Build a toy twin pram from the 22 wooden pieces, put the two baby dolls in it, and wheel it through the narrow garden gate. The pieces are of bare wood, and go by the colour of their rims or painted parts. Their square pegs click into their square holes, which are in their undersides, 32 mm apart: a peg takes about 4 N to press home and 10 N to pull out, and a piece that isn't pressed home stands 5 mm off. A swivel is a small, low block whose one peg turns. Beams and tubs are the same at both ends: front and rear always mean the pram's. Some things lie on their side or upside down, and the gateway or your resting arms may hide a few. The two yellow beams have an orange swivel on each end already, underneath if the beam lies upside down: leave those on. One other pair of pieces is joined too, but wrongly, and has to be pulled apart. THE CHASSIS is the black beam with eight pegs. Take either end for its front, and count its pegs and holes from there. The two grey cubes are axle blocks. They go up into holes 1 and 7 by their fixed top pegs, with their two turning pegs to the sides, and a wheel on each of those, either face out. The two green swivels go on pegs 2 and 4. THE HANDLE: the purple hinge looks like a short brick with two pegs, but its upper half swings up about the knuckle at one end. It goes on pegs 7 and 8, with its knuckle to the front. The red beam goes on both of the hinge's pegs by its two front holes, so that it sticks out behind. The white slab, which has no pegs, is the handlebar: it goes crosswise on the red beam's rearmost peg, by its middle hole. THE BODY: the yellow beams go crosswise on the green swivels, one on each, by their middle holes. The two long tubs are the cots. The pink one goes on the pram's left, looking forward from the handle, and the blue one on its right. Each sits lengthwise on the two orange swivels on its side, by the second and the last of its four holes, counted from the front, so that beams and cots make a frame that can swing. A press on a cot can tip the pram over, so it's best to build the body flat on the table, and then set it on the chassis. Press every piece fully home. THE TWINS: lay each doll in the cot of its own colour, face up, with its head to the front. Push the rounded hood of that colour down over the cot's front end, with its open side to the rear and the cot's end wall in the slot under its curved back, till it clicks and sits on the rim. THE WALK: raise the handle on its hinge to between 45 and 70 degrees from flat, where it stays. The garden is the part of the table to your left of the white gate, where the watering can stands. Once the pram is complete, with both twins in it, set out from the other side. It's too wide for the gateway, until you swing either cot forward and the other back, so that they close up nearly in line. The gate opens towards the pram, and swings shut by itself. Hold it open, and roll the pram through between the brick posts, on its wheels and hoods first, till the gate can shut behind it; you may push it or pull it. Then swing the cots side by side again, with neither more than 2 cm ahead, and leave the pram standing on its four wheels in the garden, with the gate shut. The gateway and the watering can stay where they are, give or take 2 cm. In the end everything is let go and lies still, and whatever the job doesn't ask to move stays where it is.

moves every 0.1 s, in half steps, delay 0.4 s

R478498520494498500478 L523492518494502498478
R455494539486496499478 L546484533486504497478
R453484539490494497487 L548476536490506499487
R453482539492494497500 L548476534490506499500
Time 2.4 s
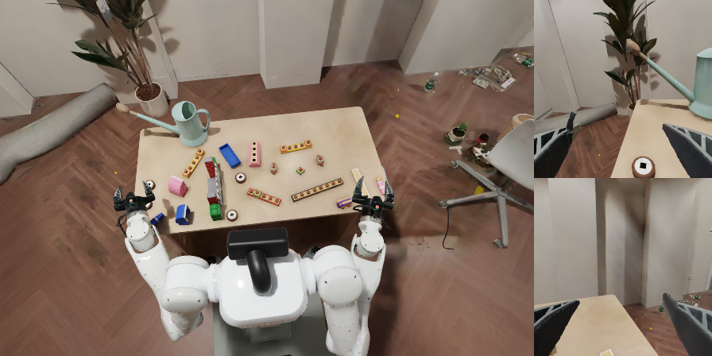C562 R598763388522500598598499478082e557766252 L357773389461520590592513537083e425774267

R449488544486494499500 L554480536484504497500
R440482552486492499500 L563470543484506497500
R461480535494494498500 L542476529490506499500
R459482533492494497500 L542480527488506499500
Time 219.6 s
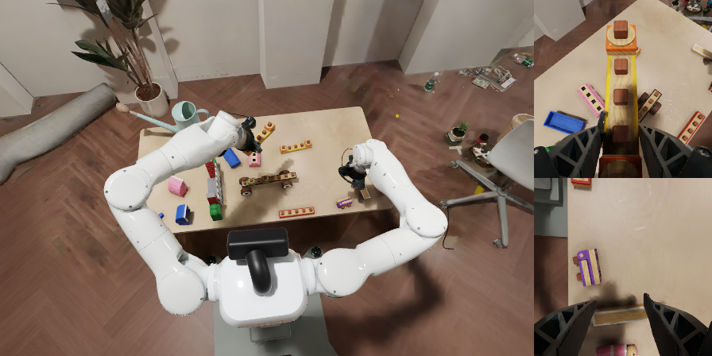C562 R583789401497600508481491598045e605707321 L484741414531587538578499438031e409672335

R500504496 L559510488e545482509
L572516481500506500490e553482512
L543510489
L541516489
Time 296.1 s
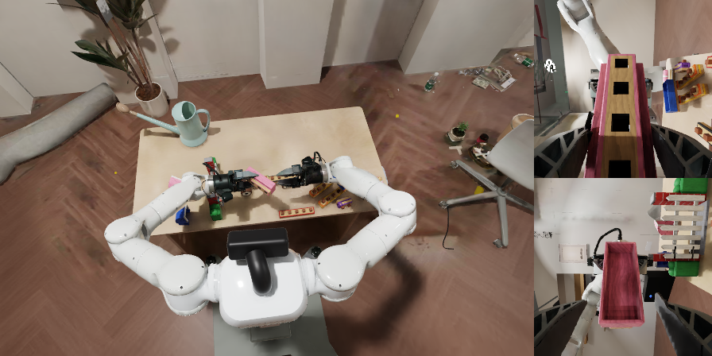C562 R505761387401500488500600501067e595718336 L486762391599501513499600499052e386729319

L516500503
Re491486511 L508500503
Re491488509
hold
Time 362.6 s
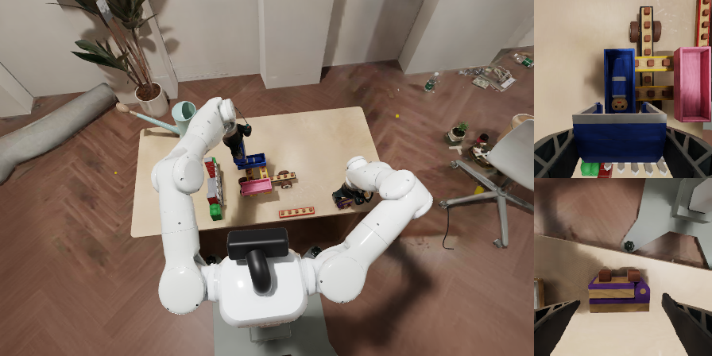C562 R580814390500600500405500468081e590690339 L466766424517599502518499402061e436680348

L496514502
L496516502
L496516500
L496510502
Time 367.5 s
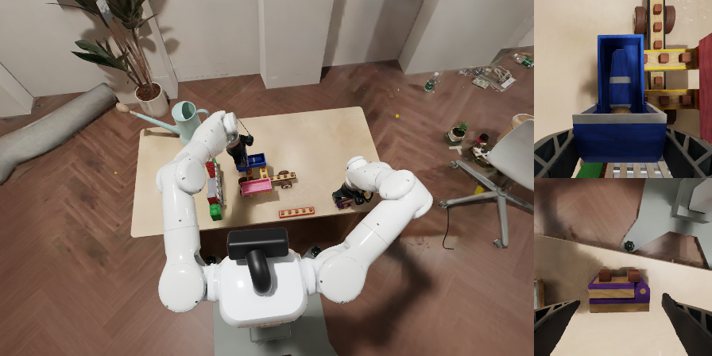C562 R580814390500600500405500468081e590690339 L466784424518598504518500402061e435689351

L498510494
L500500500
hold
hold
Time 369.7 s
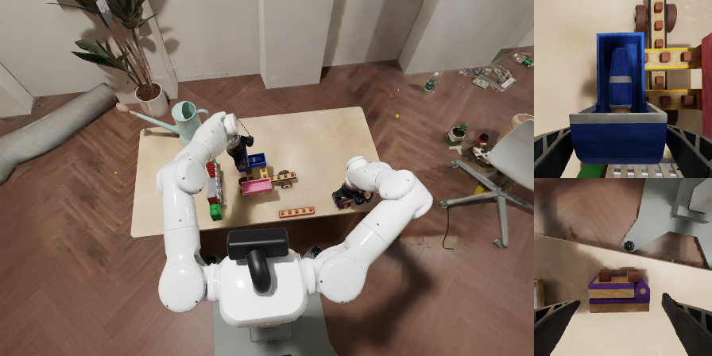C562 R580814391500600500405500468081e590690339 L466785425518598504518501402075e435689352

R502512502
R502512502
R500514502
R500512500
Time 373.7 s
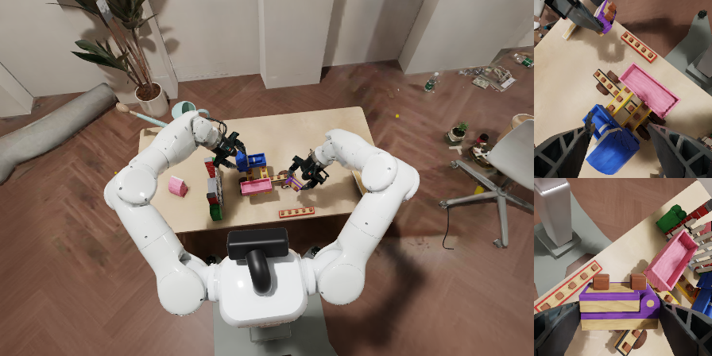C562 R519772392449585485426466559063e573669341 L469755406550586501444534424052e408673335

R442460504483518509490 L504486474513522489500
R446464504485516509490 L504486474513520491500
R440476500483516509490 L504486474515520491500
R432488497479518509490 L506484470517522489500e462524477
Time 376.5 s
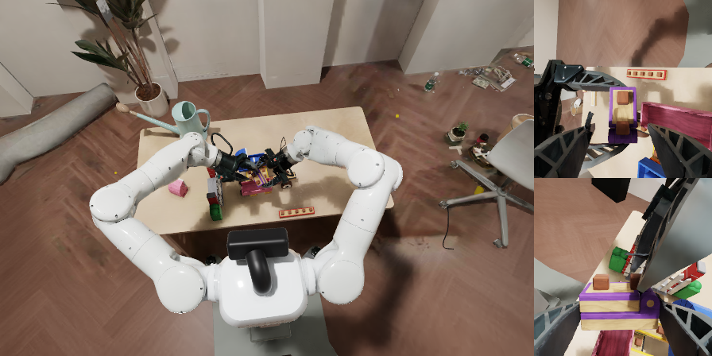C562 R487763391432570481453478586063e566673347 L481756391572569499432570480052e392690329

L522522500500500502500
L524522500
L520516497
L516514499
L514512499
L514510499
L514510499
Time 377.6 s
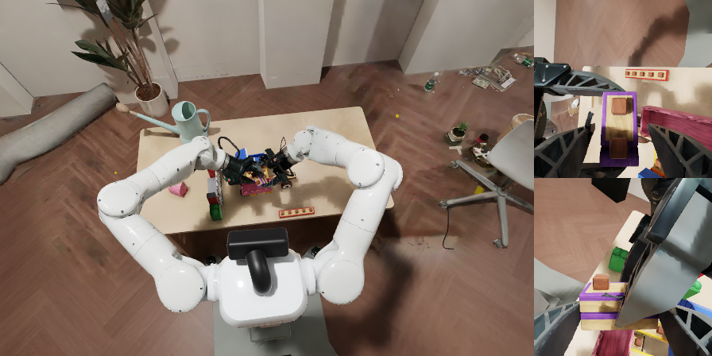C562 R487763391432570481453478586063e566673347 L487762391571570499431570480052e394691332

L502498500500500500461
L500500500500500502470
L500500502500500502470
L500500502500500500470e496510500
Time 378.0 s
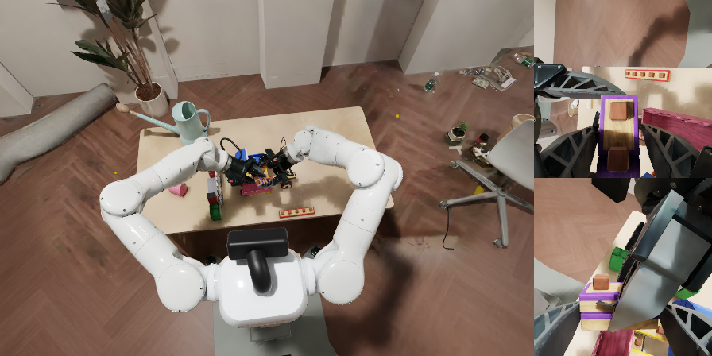C562 R487763391432570481453478586063e566673347 L489764391571570499431570480031e395692333

Le496510500
hold
hold
hold
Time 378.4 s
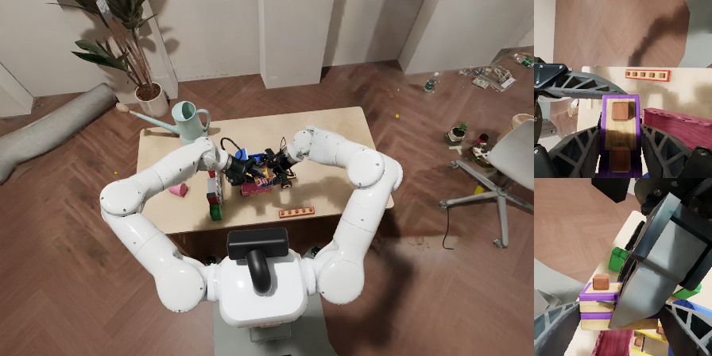C562 R487763391432571481453478586063e566673347 L489764391571570498431569480031e395692333

R500500498500500502518
R500500498500500502518
R500502498498500500516
hold
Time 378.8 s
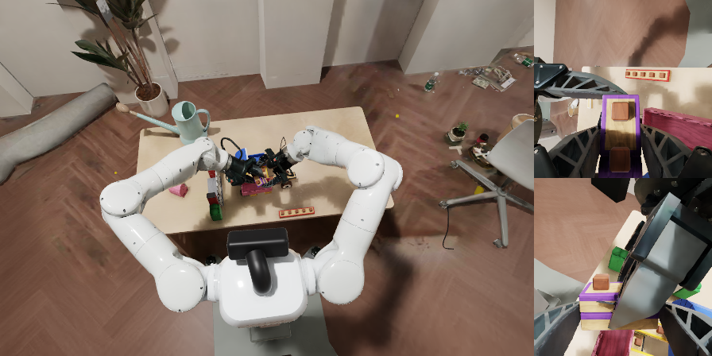C562 R487763391432571481454478586063e566673347 L489764391571570498431569480031e395693333

hold
hold
hold
R522478508
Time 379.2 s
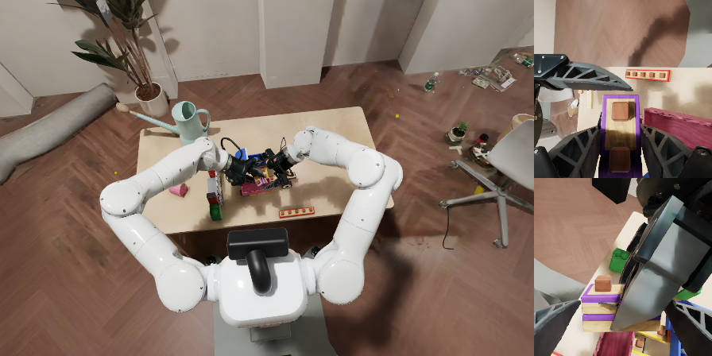C562 R487763390432570480453479586080e567673347 L489764391571570498431569480031e395693333

R541458513
R553444522
R553444520
R531464514
R511486509e514504495
Re508506499
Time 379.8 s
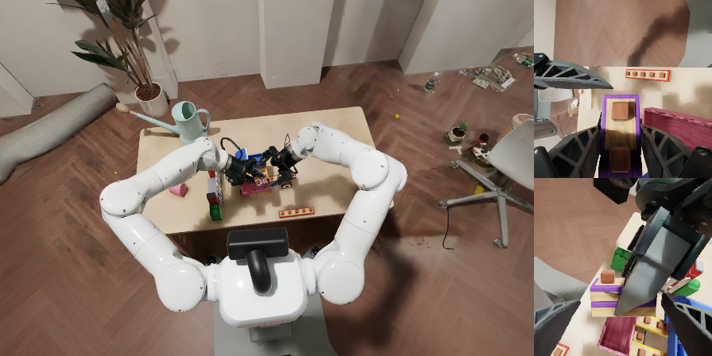C562 R493757392432570479453480586080e569671345 L488764391571570498431570480031e395693333

hold
hold
hold
R526484506498506496500 L515520517
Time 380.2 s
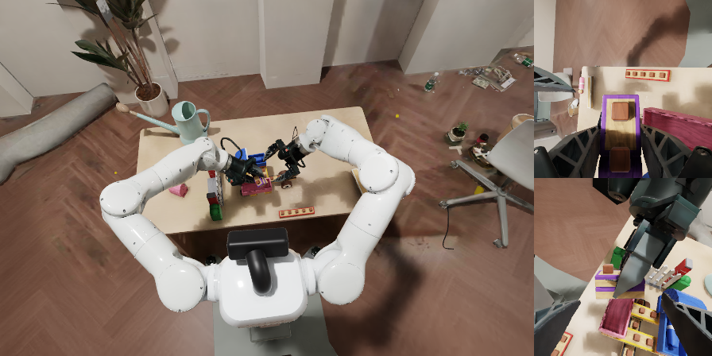C562 R497753394432570480453479586080e572670342 L488764391571570498431570480031e395693333

R551468512495514492500 L527538536498498502490
R541470513496512494500 L524532528
R543494513497514492500 L515518519492490501490
R557518510493520487500 L513512517486480503490
R564522509493522487500e531508482 L511516511483482507490
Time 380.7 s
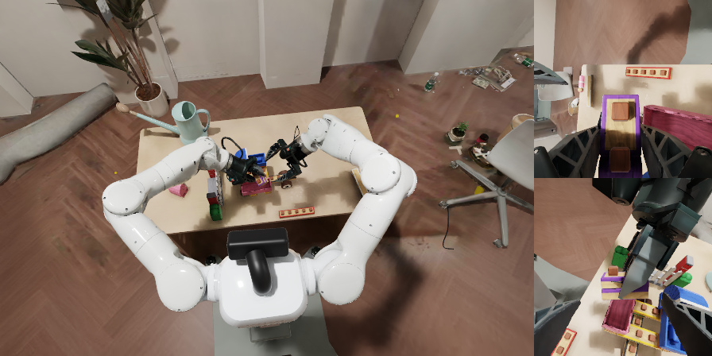C562 R500751394433571481455481587080e574670341 L490766393571570499431569480031e396694335

R562524506493522489500e533510482 L509516511483482507490
R562526506493524491500 L509516517484480505490
R560528506493522489500 L509516513486482505490
R560530506495522490465 L511516513486482505490
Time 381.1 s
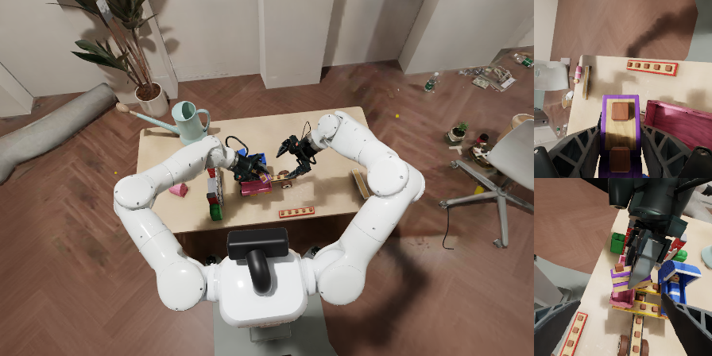C562 R513752397437577487467489594080e578669337 L493771398569572500432565466031e402695340

R564532509495524490465 L513516513484480505490e515514513
R560530504493522489477 L511516513484480505490e513516511
R560528506495524490495e527516486 L513512513484480505490
R564530509497526490500e531518482 L513512513484480505490
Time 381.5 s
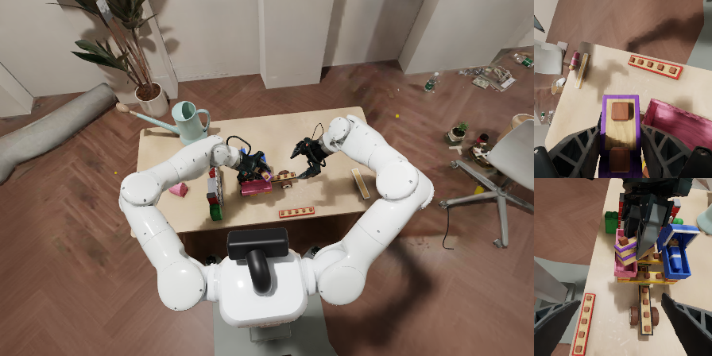C562 R525757399441580493482495598068e583670335 L495773401567574501437558449031e405696342

R558528506496524494500 L513514513486480505490
R558530504494524494500 L511516513486480505490
R564532507494526494500 L513514513486480503490
R560528508496524494500 L513514513488480503490
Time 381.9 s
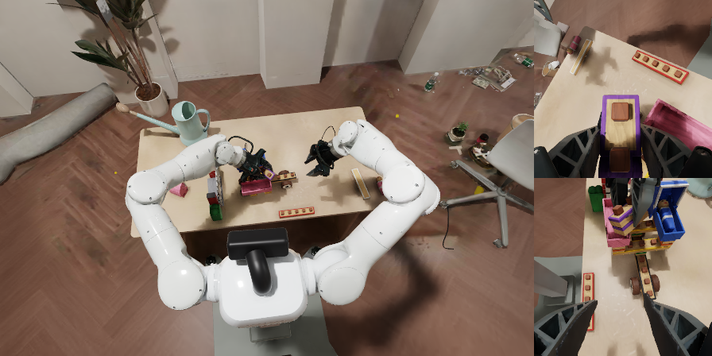C562 R538763401447585500500499600046e586672332 L497776404564577502444549433031e409698345

R560528508496524494500 L511514513486480505490
R563530511496526494500 L513514511486478505490
R564530509498526494500e525522486 L513514513488480503490
R562532506498526494500e527526484 L513514511486480503490e515520509
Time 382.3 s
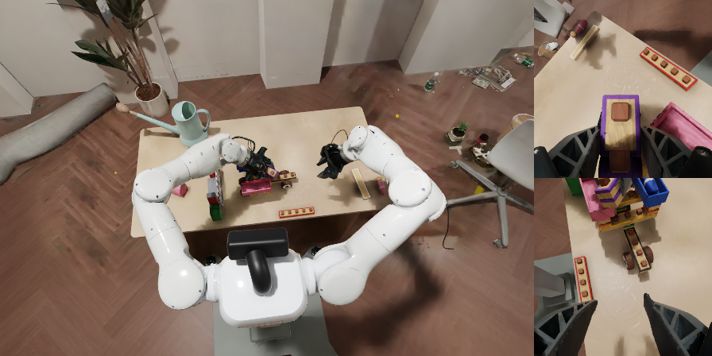C562 R548769402451587505514502599046e590674330 L499779406562579504453541422031e412699346

R562532508498528496500 L511516513486476503490
R560530508498526496500 L515512513488478501490
R562530506498526496500 L513514513488480503490
R564532507498528496500 L513516513486478503490
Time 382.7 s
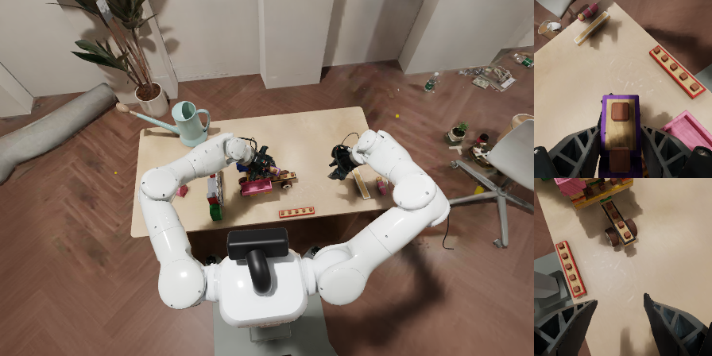C562 R562775404457590513534503594046e594677328 L500782409558581505466529411031e416701348

R562532506500526498500 L513516511488478503490
R562532506500526498500e521530487 L511516511488478503490
R566534507500528498500 L511516511488478503490
R560532506500526498500 L511516513490478503490
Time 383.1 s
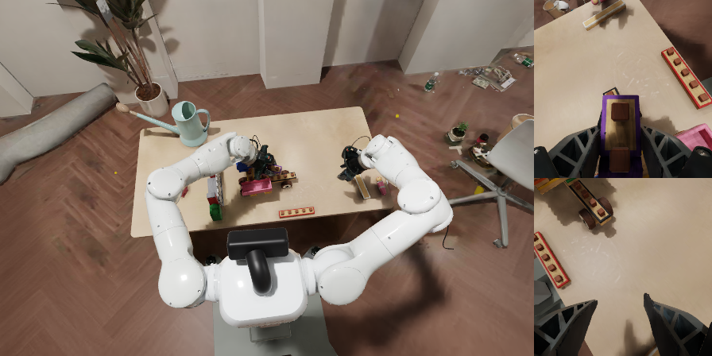C562 R574781406463591520551502586046e597681326 L502785412556583506481520404031e419704350

R560532504500526498500 L511518509490478501490
R564532507502528500500 L510520507488476501490
R562532506502526500500 L508520507488478503490
R564534505502526500500 L514526507492482501490
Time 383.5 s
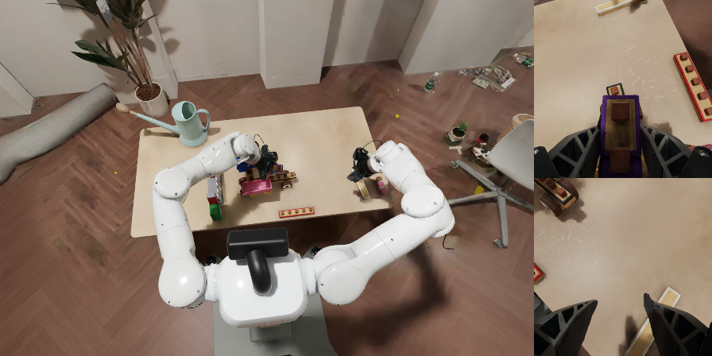C562 R587787407469591527566501575046e600686324 L504789414552585508497511401031e423706351

R564534507502528500500 L520536505494486502490
R562534504502526500500 L520540501492488501490
R562534504502526500500e510536497 L528534504496494502490e530536502
R566536505504528500500e508540497 L531532508e534536502
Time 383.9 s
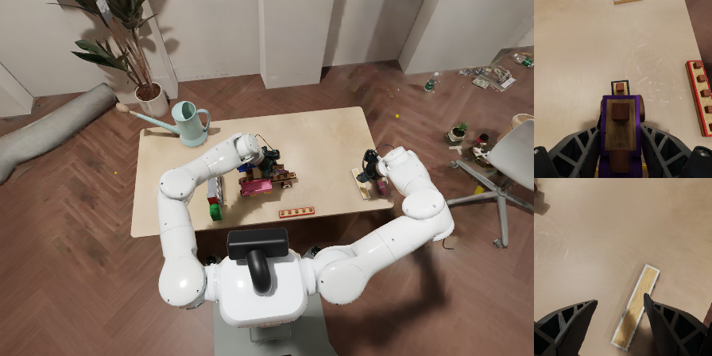C562 R599793410475591534579499561046e602691324 L505793416550586509513503401031e427710352

R562536503504526502500 L536530505
R558538502502524502500 L520516503
R554536504504524502500 L506506500
R544534501504520500500
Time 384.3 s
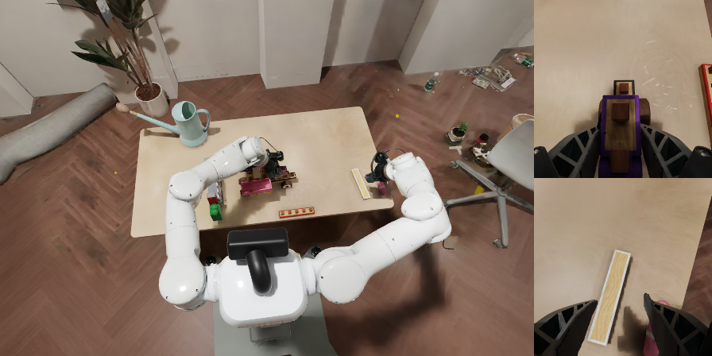C562 R612799412481589541589498545046e603696324 L510801417548587509518500402031e432715353

R536530499502514500500
R520518499500508500500
R508518501500506500500
R502520502502506502500
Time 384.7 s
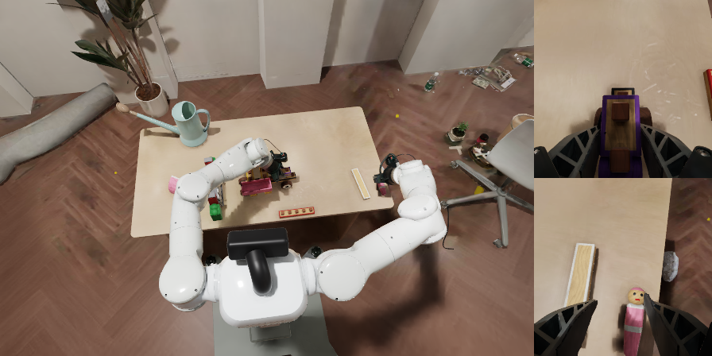C562 R622805413487588546596499529046e603702326 L512803417549587509519500402031e435718353

R502522500500506502500
R504520498
R502518500500504500500
R502516500502504500500e502514496
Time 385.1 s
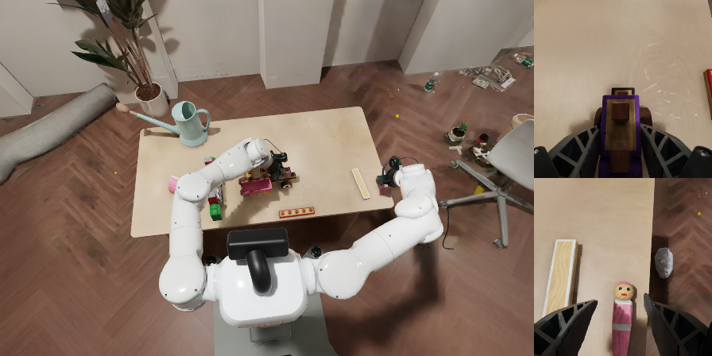C562 R625809413489587548597500524046e602705327 L512803417549587509518500402031e435718353

R500516500502504500500e502514496
R502514498
R502510498
hold
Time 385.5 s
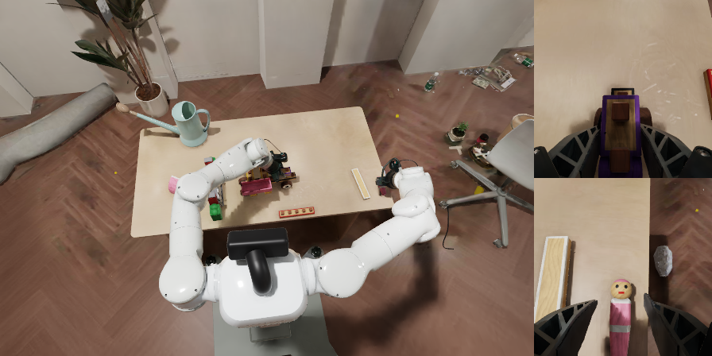C562 R626812413490587548598500521046e602707328 L512803417549587509518500402031e435718353

hold
hold
hold
hold
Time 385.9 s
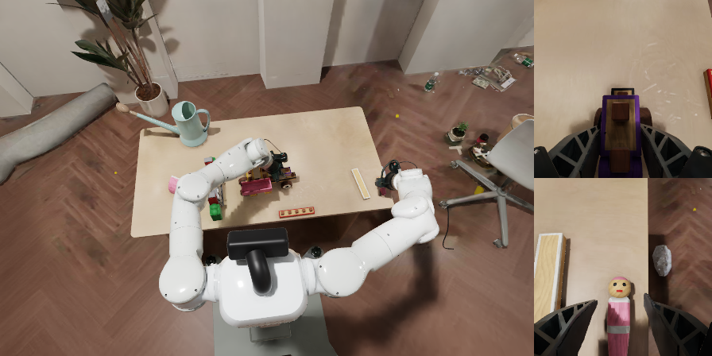C562 R626814413491587549598500519046e602709328 L512803417549587509518500402031e435718353

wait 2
L506500500
L512502501
L510502503
L508502503
L510502503
L508502501
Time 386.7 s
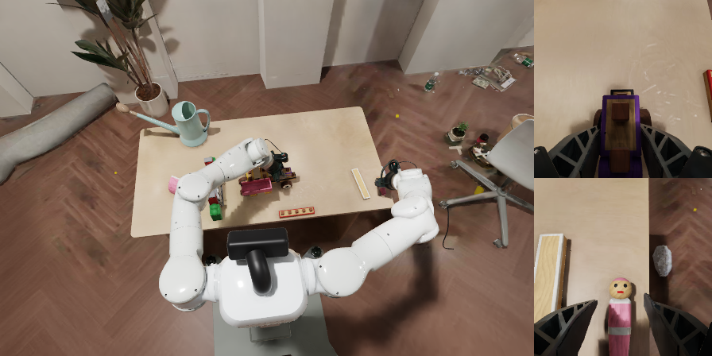C562 R626814413490587549598500519046e602709328 L514803417549587509518500402031e436718353

L508504501
L510504503
L510502501
L508502503
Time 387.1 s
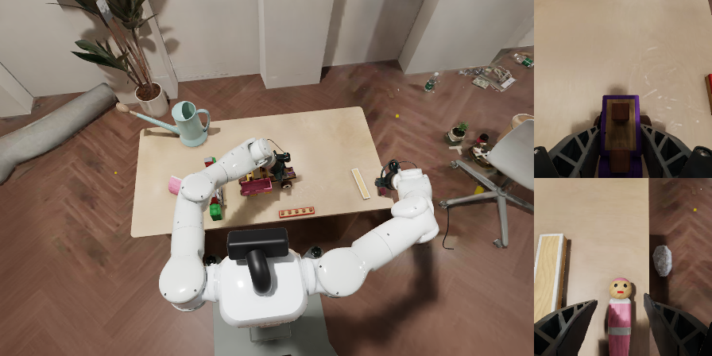C562 R626814413490587549598500519046e602709328 L516803417549587509518500402031e439719353

L510502503
L508502501
L502502500
L498504502
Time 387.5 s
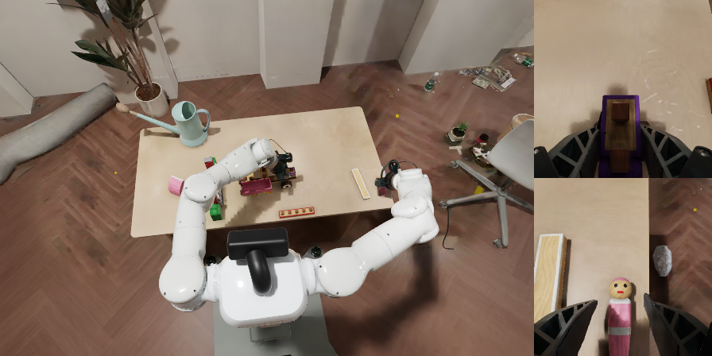C562 R626814413490587549598500519046e602709328 L518804418549587509518500402031e441719353

L500504500
L500504500
L498504500
L498506500
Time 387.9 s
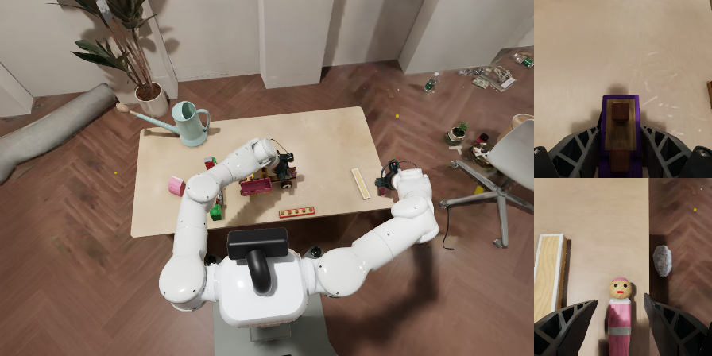C562 R626814413490587549598500519046e602709328 L519804418549587509518500402031e442720353

L498506500
L498506500
L498504500
L498504502
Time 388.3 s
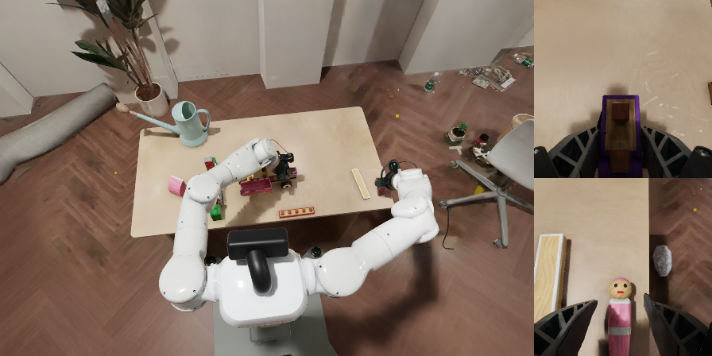C562 R626814413490587549598500519046e602709328 L519805418549587509518500402031e443720353

L498504502
L498504500
L498504500
L498506500
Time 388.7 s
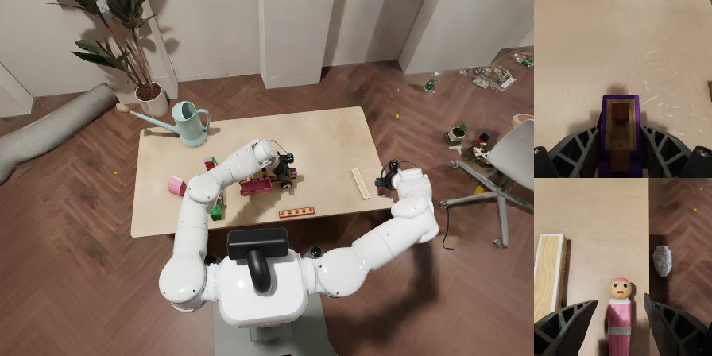C562 R626814413490587549598500519046e602709328 L519805418549587509518500402031e443721353

L498506500
L498508500
L500506500
hold
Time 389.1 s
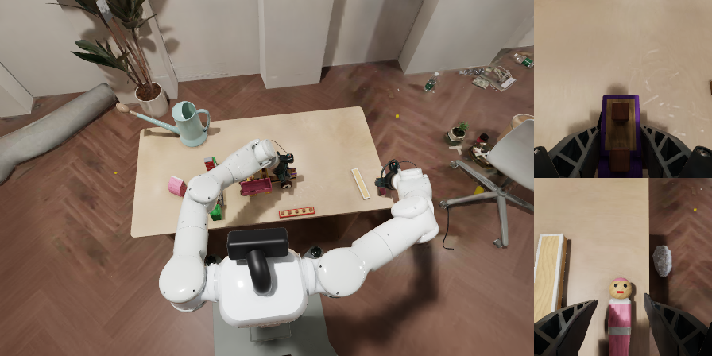C562 R626814413490587549598500519046e602709328 L519806418549587509518500402031e443721353

hold
hold
L498502498
L498504498
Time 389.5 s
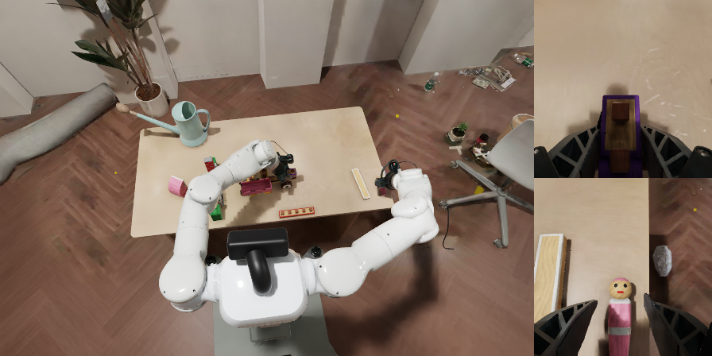C562 R626814413490587549598500519046e602709328 L519807418549587509518500402031e443722353

L496506498
L496508498
L496508498
L496510498
L496512498
L496514498
L494514496
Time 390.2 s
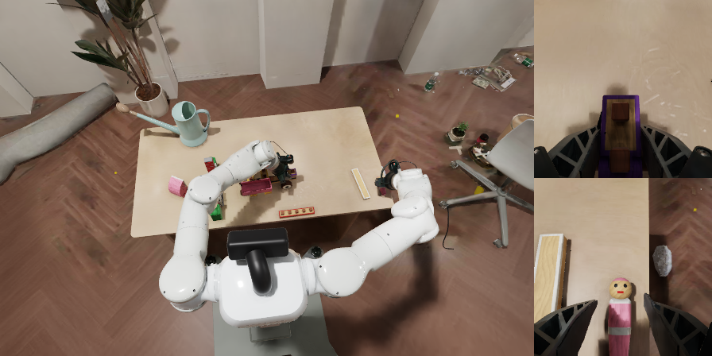C562 R626814413490587549598500519046e602709328 L519807418549587509518500402031e443722353

L492514495
L492514493
L492514493
L492516493
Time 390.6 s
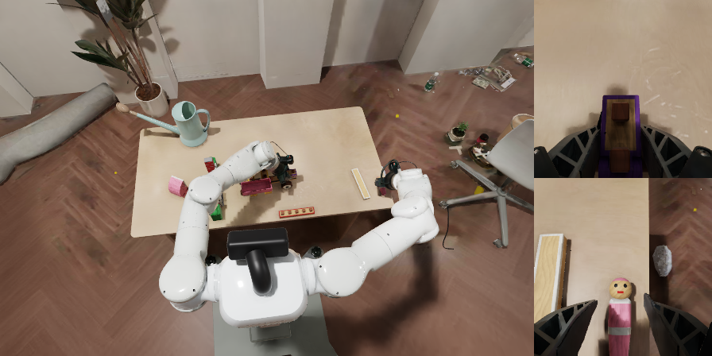C562 R626814413490587549598500519046e602709328 L519808418550586509518500402031e443722353

L492518493
L500500500500500500490
hold
hold
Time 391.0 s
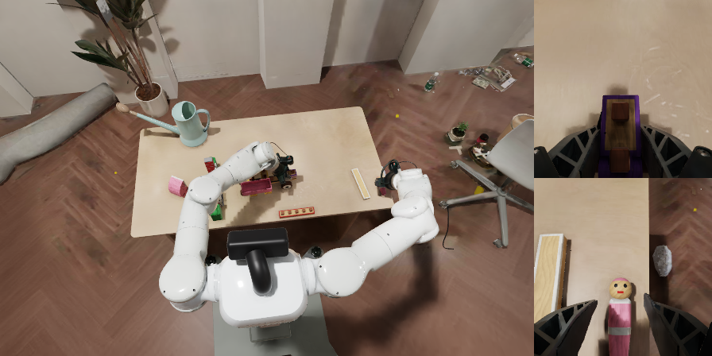C562 R626814413490587549598500519046e602709328 L519808418550586510518501402031e443723352

hold
L498502500500500500516
L498502500500500500516
L498502500500500500514
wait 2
